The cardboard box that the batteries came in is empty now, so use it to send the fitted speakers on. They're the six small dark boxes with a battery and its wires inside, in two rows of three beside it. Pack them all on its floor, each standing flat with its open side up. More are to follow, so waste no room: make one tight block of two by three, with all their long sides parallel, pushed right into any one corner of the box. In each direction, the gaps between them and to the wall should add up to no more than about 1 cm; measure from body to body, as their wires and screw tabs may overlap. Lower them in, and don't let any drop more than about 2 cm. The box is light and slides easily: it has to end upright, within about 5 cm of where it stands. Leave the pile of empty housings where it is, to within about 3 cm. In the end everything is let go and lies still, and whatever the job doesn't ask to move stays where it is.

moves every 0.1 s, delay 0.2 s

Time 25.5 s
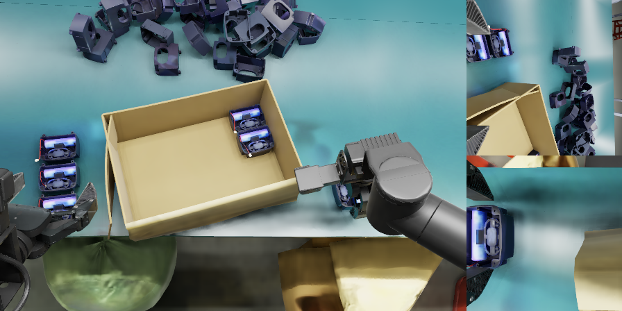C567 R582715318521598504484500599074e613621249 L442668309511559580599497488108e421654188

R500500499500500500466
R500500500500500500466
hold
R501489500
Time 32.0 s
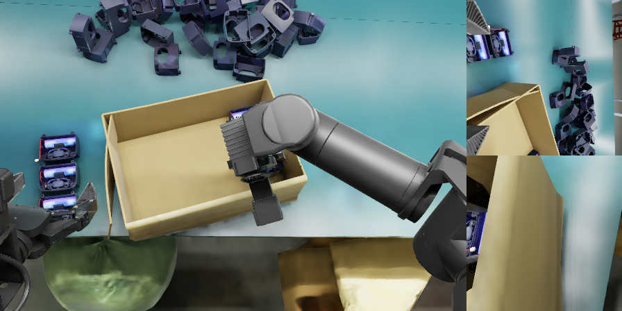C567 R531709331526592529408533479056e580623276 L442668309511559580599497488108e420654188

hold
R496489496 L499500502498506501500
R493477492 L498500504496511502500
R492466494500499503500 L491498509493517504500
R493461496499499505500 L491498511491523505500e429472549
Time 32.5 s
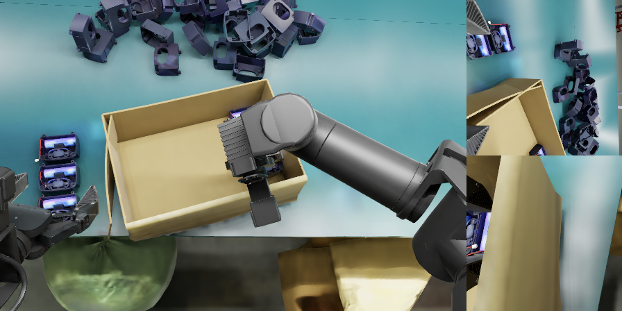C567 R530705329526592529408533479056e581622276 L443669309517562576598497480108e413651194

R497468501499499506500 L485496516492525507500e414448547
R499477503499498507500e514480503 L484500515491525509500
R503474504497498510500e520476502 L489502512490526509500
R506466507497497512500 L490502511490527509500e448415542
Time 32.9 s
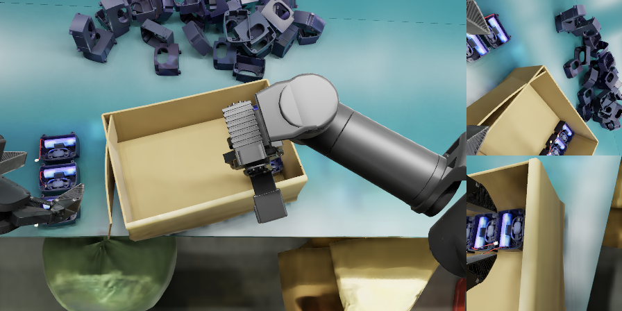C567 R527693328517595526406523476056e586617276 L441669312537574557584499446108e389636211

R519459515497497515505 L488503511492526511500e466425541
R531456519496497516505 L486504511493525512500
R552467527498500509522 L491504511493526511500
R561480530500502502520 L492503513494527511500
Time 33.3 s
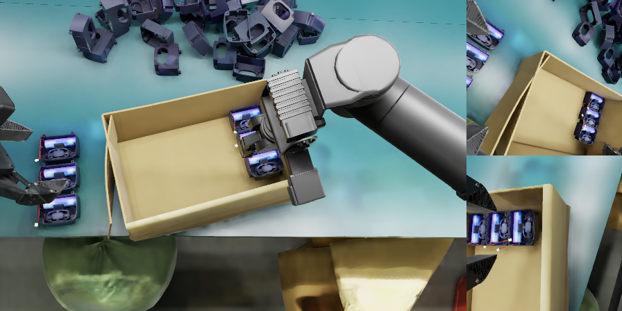C567 R535677332494598520405500469061e596607275 L437670316543586527553500415108e374611229

R565491529501502499528 L494503512496527511495
R564493529501501500519 L493505512497526512495
R557494524500502500522 L493506512498526512495
R548493521500502500515 L493507512499526512500
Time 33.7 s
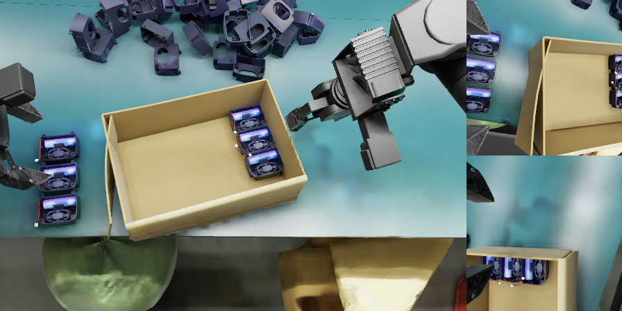C567 R558674342494598520405500469088e600601274 L435672320536593508521500402106e376608240

R532495515500501501514e503483501 L492509512500526513500
R520495511500501501508e504482500 L492510512501526513500
R515497506 L493511512503526512500
R507498502 L492512512503526511500
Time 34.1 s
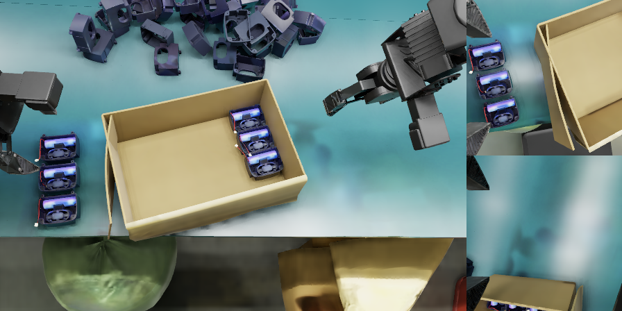C567 R572673348493598520405499470106e601597275 L431676324519598497481500402103e381609249

R502500499 L492514511504527511500
R502501499e505490498 L492515512506527511500
Re505487498 L492517511507526510500
R505499500 L493518511507526509500
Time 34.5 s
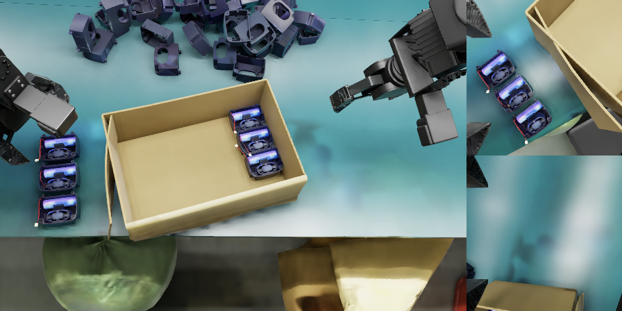C567 R572672349493598520404499471107e601595275 L428681329501600500444501417103e384610254

L492520511508526509500
L493522511509526509500
L493524510509526507495
Re504487498 L493525510510526505495
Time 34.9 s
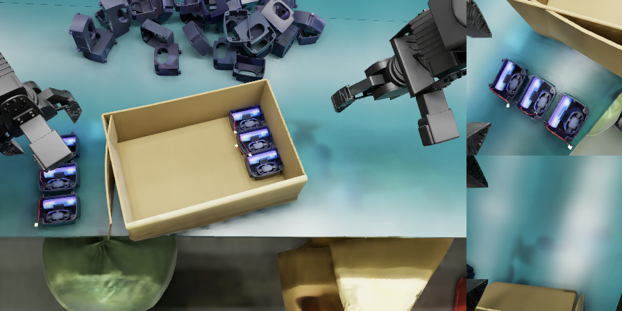C567 R574672349494598520404500471107e602592275 L425689334491598515417501444103e385610255

Re504486498 L492523508509522504495
R504499500 L492522505507519504500
L495517502505514503500
L496512500503509502500
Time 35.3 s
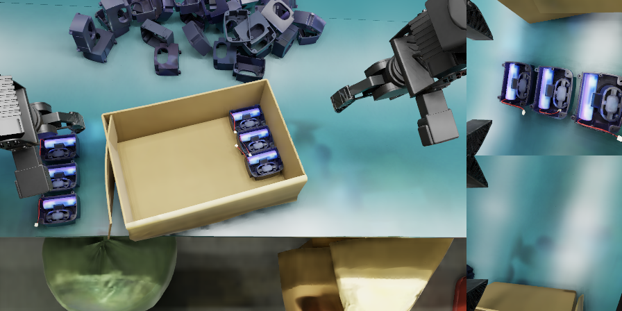C567 R574672349494598520404500471107e602589274 L423698339493594532403501476098e384610254

R500502499 L498506499501504501500
Re502493498 L500503498
Re502493499 L500502498
L500502499
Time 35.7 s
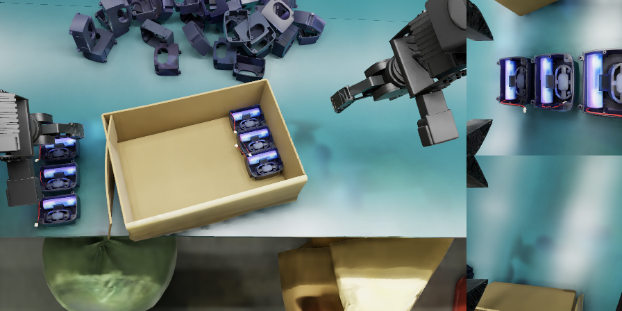C567 R573672349494598520404500471107e602589274 L422701339494593536401500483098e384610254

L500502499
hold
hold
hold
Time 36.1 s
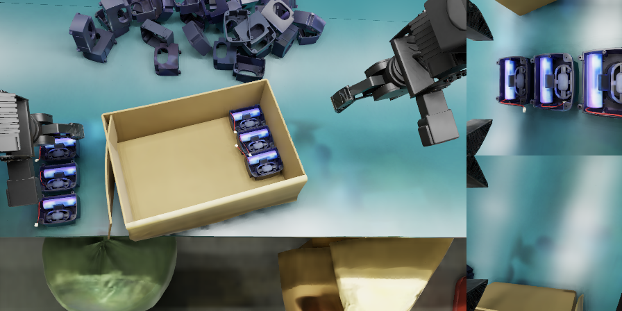C567 R574672349494598520404500471107e602588274 L422701339494593535401500483098e384610254

hold
hold
L499510499
L499519498
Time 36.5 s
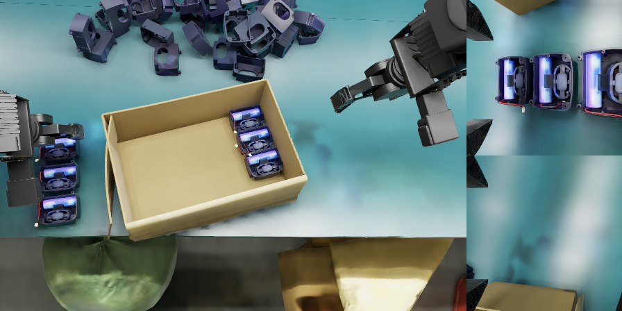C567 R574672349494598520404500471107e602587274 L422701339494593535401500483098e384611254

L498527497
L498528498
L499524498
L500519499
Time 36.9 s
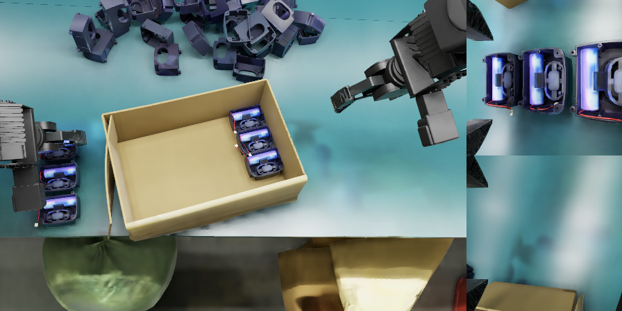C567 R573672349494598520404500471107e602587274 L421711339494593535401500484098e385613254

L500510500500500499483
L499504500500500500483
L498500501500500500460
L499499501500500500460
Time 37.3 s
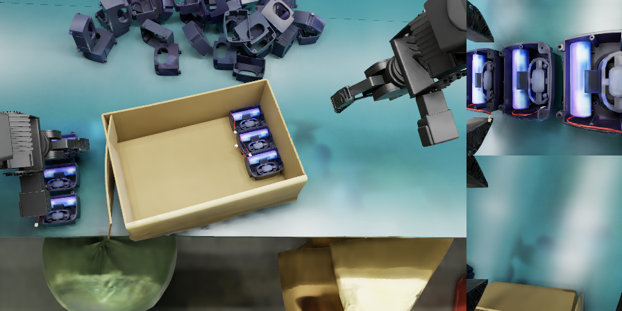C567 R573672349494598520404500471107e602587274 L421716338495593535401500484086e387616254

L500499501500500500464
L500499501500500500466
L500499501500500500466
L500499501500500500466
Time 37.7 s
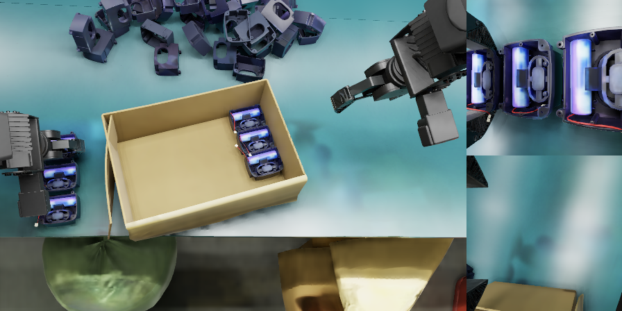C567 R573672349494598520404500471107e602587274 L421716338495594535401500484075e387615254

L500486501
L500474501
L500455503502499500490
L501444503502498500490
L504440505501495500490
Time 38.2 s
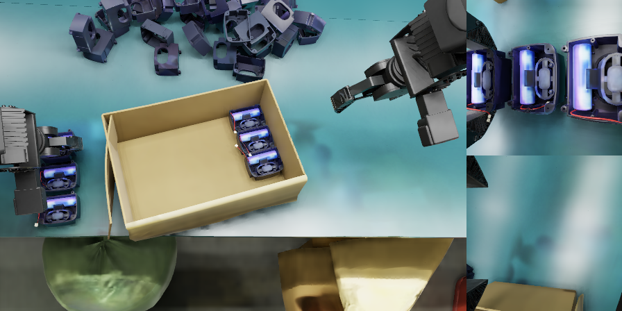C567 R573672349494598520404500471107e602587274 L421707337494594534401500483075e385612254

L507442506501493500490
L523445507502492499490
L536447509502492499490
L556463511502496499490
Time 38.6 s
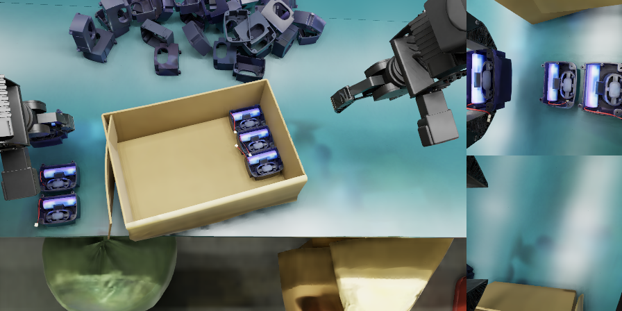C567 R573672349494598520404500471107e602587274 L424685338489594533404499472075e384608255

L566478513
L572492510
L571497510
L570500510
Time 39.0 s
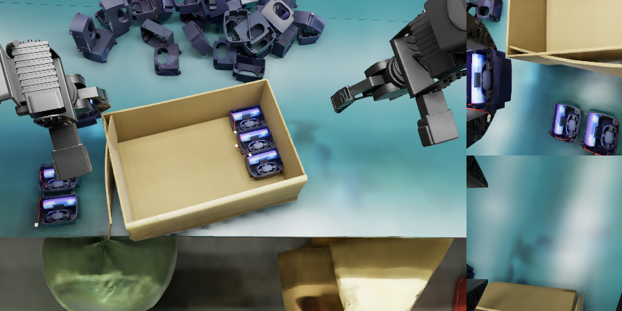C567 R573672349494598520404500471107e602587274 L449674342489593534405500469075e394610265

L569500510
L568500511
L568500511
L560500510
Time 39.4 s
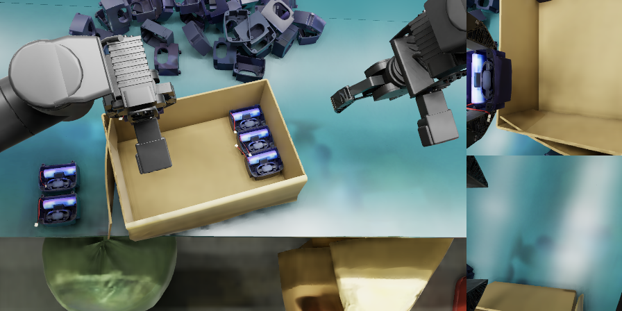C567 R573672349494598520404500471107e602587274 L477675346489593534405500469075e413614276

L552500509
L536500507
L525499505e522488508
L510499504e509489505
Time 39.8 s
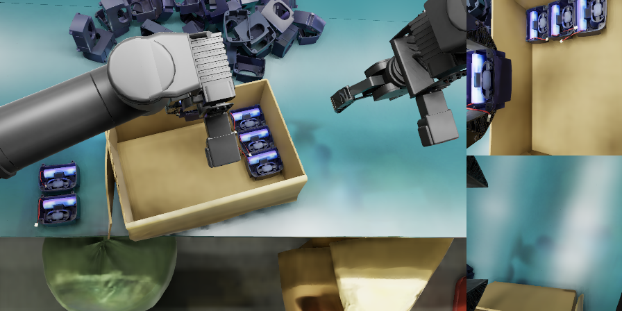C567 R573672349494598520404500471107e602587274 L499675348490593534405500470075e430613283

L501498503
hold
hold
hold
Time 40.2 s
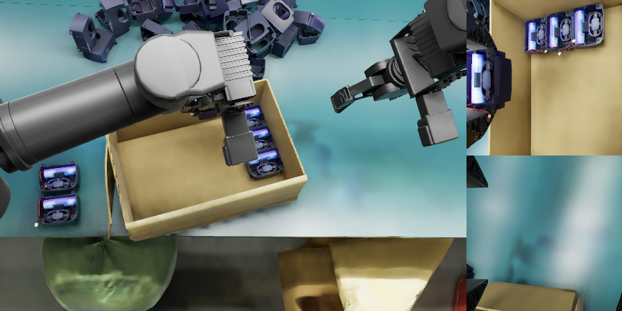C567 R573672349494598520404500471107e602587274 L501675349489593534405500469075e435612284

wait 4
L500510501
L500521501
L499542500
L500556500
L499559498
L498554498
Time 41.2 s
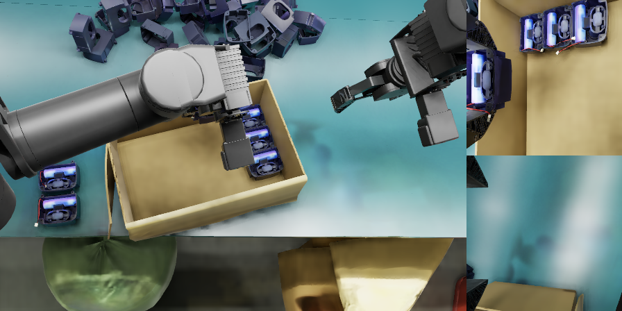C567 R573672349494598520404500471107e602587274 L502689351490593535405501470075e437615283

L499544498
L498539498
L499531499
L498526498
